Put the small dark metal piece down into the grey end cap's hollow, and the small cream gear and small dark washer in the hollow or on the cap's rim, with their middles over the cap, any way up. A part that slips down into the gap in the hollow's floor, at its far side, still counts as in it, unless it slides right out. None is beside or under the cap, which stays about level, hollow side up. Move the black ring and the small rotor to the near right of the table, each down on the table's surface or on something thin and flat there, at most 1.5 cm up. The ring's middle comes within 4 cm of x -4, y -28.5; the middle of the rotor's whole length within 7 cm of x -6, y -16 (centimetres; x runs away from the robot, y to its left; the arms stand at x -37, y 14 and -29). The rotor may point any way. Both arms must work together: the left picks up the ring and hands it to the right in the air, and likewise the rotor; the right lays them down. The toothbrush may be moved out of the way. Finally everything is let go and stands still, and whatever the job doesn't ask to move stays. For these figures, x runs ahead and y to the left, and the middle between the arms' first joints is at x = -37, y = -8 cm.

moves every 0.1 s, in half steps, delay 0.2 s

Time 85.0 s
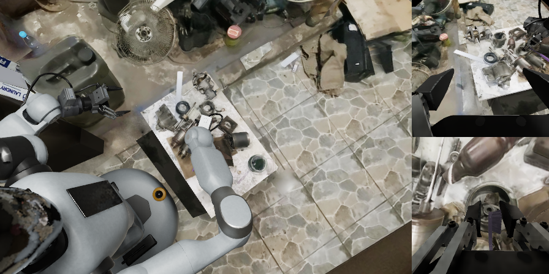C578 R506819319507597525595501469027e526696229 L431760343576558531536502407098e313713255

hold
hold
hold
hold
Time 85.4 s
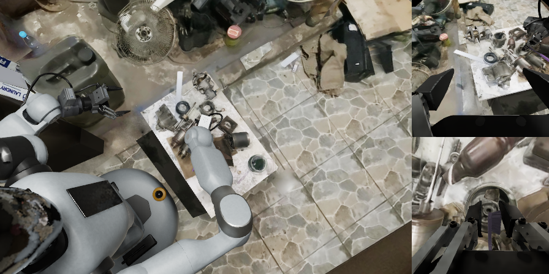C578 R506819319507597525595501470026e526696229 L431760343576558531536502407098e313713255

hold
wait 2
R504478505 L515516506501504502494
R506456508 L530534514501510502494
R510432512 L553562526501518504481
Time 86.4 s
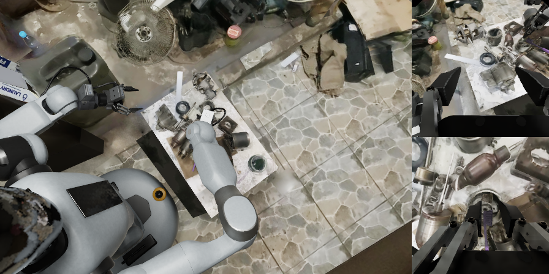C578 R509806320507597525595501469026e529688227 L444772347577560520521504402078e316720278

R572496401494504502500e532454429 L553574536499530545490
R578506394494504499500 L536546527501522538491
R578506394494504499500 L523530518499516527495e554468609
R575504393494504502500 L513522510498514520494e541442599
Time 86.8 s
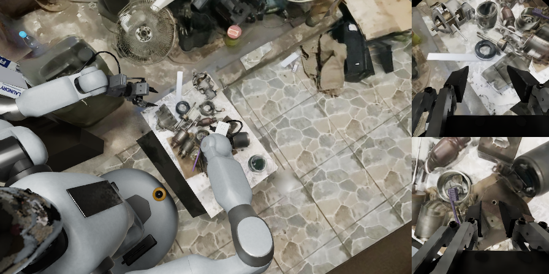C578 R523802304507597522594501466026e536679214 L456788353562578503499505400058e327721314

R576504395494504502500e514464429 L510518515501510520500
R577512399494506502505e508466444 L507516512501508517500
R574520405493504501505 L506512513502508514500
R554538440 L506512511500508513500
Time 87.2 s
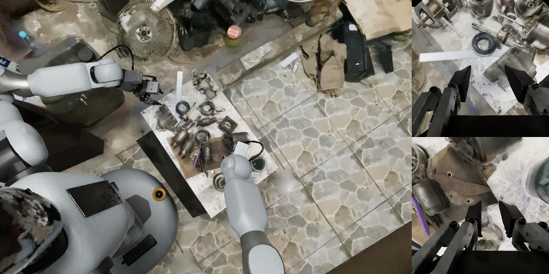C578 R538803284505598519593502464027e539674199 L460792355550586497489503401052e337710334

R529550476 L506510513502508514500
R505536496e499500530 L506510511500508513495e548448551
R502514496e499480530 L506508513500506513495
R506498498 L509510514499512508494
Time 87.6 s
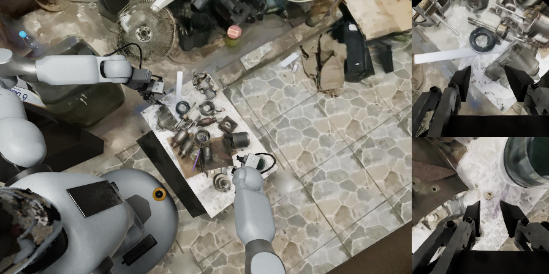C578 R547810274505599516593501462030e540673196 L461795355542591493482501402051e345701345

R505498496 L512512514499520506500
Re498480520 L516520513495538497495
Re496474527 L520522515491552489500
L513526525493554488495
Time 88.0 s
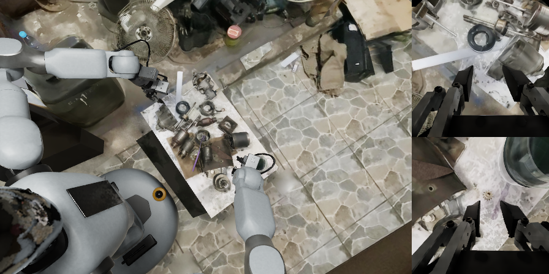C578 R547811274506599516592501462030e539671199 L463797356536592487468499405045e353697351

L515526524493554488500
L514524520491554489495
Re495476528 L512524521491552489500
Re496474532 L513528518492550491495
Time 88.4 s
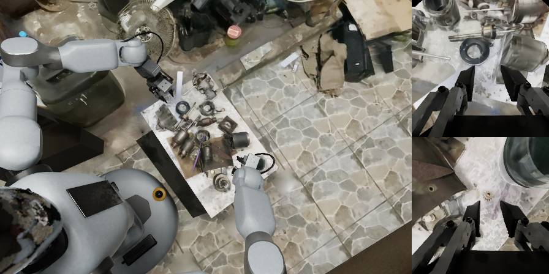C578 R547811274506599516593501462030e539668202 L467801356535587465432498427040e364701353

L512534514492550491500
L515542503496526495500
L513550500
Re495484519 L505532496
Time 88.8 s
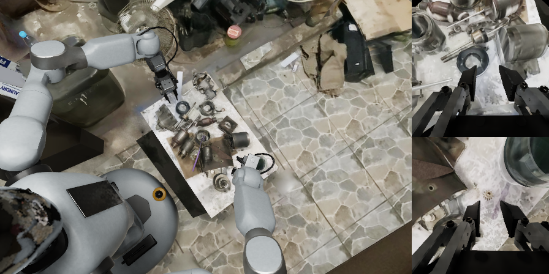C578 R547811274506599516593501463030e539666205 L471806357525582448410500457035e380708354

Re495484519 L501512494
hold
hold
hold
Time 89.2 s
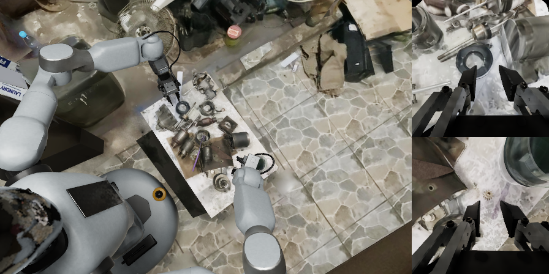C578 R547811274506599516593501462030e538665207 L472812356525582448410500457035e384710353

hold
hold
hold
hold
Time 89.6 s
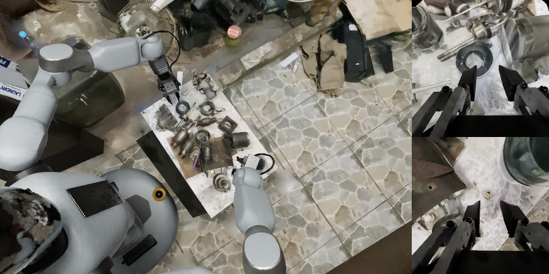C578 R547811273506599516593501462030e538665207 L472812356525582448410500457035e384710353

hold
R500520503
R499538506
R500550503
R504550505
R507540505
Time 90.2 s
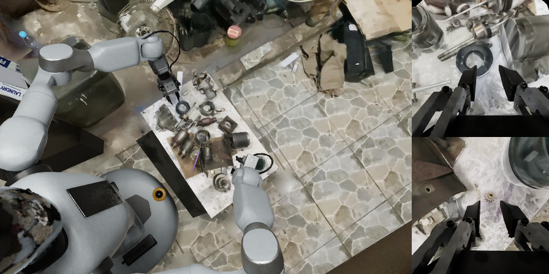C578 R546816274505599516593501462030e538668210 L472812356525582449410500457035e384710353

R507528505
R505514503
R503506503
R500504500500500500478
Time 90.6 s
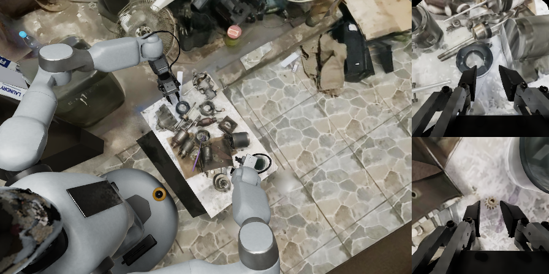C578 R547822275505599516593501462030e537673212 L472812356525582449410500457035e384710353

R500504500500500500478e497494513
R499504498500500500484e497494513
R500504497500500500490
R500502497500500500490
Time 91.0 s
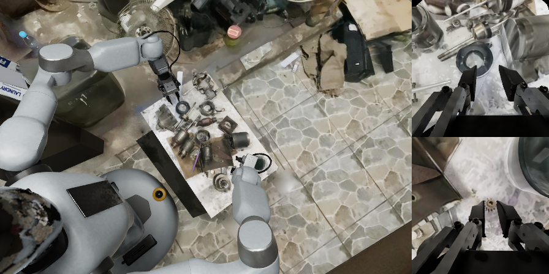C578 R547822276506599516593501462019e537673213 L472812356525582449410500457035e384710353

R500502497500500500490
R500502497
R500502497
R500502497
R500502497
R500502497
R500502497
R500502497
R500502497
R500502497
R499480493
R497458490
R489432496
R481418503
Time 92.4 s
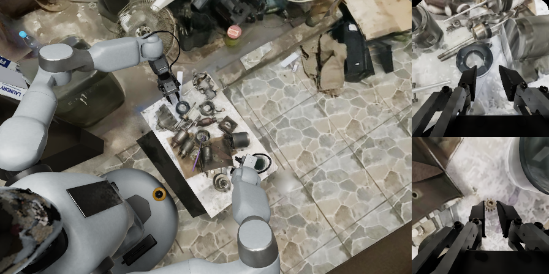C578 R547820275506599516593501462019e537670213 L472812356525582449410500457035e384710353

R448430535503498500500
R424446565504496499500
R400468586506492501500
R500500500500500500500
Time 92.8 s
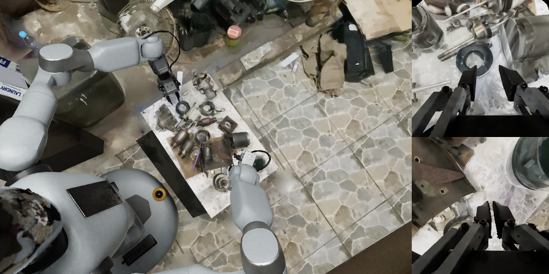C578 R542807278507598517593500462008e537661211 L472812356525582449410500457035e384710353

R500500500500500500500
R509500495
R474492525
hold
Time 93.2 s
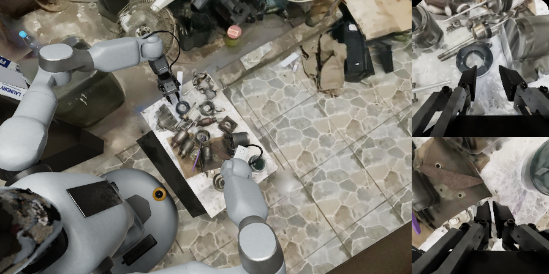C578 R536805283507598517593500463008e536660213 L472812356525582449410500457035e384710353

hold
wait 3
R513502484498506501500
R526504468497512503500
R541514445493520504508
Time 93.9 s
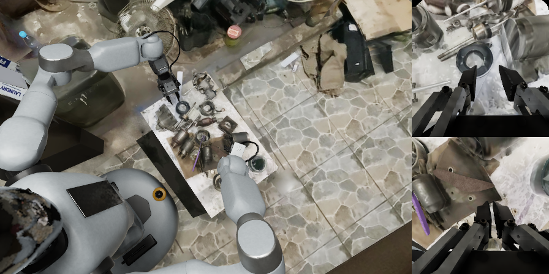C578 R535805284507598518593501463008e536660214 L472812356525582449410500457035e384710353

R547520438491524502508
R541526443493520501521
R527530454494516502517
R514520476497508503511
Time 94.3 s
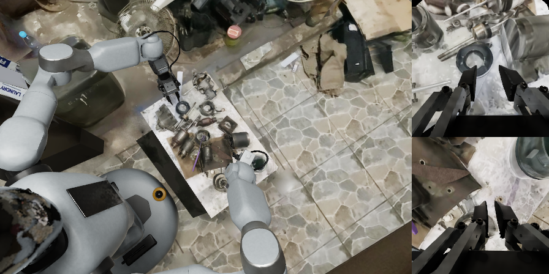C578 R542807274507599513587501451016e537661210 L472812356525582449410500457035e384710353

R508508491
hold
hold
hold
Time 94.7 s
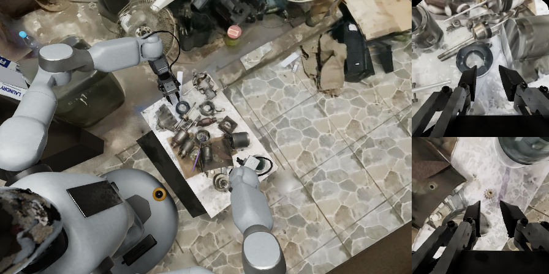C578 R544810270506599511585501447029e538663208 L472812356525582449410500457035e384710353

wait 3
R501514502502518499500
R501526502505534496500
R501546502503530497500
R501560504502520499500
R505550506500510497500
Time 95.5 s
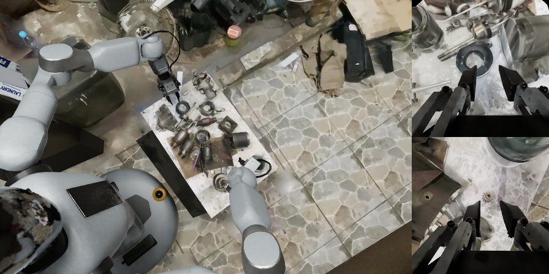C578 R545814270509599511576500435029e538667208 L472812356525582449410500457035e384710353

R504534505e497536503
R505514506e499522496
R501506502
R500500500
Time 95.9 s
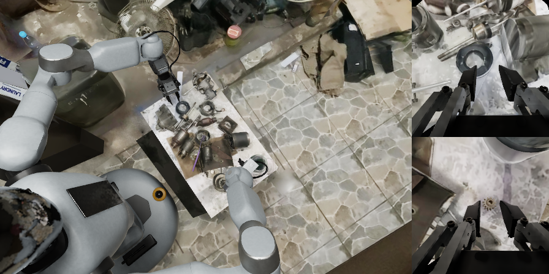C578 R545822271511599511572500431029e538674210 L472812356525582449410500457035e384710353

R500500500
hold
hold
hold
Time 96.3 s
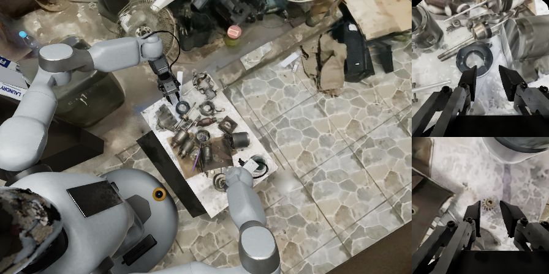C578 R545822271511599511572500430029e538674210 L472812356525582449410500457035e384710353

R500500503
R500502503
R500502503500498500479
R498502501500500500479
R498500501500500500485
R498500501500500500490
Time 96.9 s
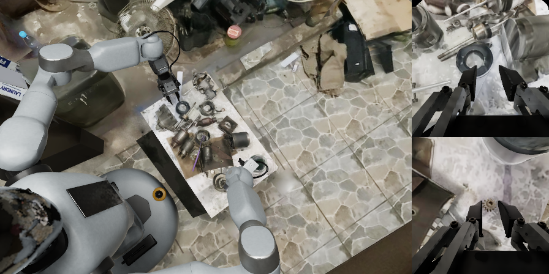C578 R545822271511599511572500430022e538674210 L472812356525582449410500457035e384710353

R498500501500500500490
R498500501500500500490
hold
hold
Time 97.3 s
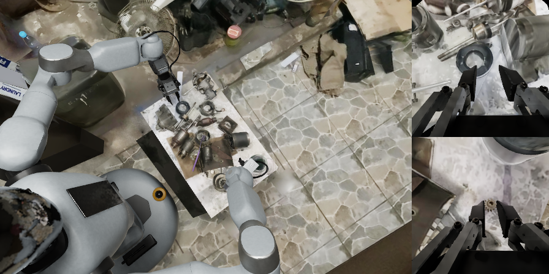C578 R545822271511599511572500430019e538674210 L472812356525582449410500457035e384710353

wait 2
R497478497
R495456494
R487430503503498500490
R476418509503496500490
R448430543503486500490e503472487
R427448571504478499490e497494513
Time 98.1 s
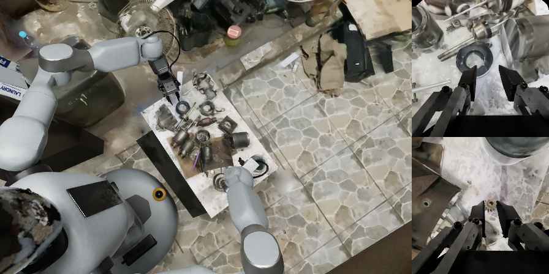C578 R544813271511599512572500431019e538668208 L472812356525582449410500457035e384710353

R408472592507470499490
R406486594506466498490
R408496592506468498490
R411500590506470498490e482540554
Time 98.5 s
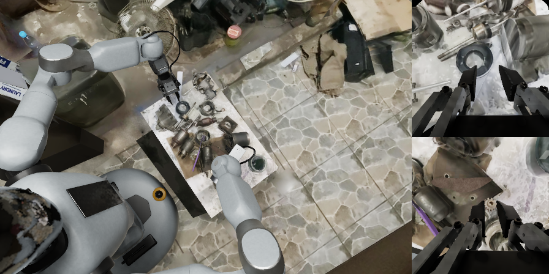C578 R530804286511598517582501443019e537666211 L472812356525582449410500457035e384710353

R418504589505472496490e483552548
R418508589506474498490
R435506572504480499490
R458506550503486497490
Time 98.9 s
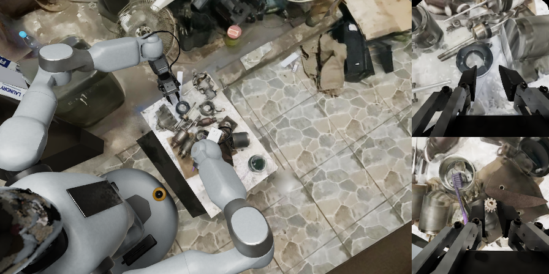C578 R512804303509597522593500462019e533672223 L472812356525582449410500457035e384710353

R486504524502494499490e495524507
R496502508e502520493
R506500501
R506498501
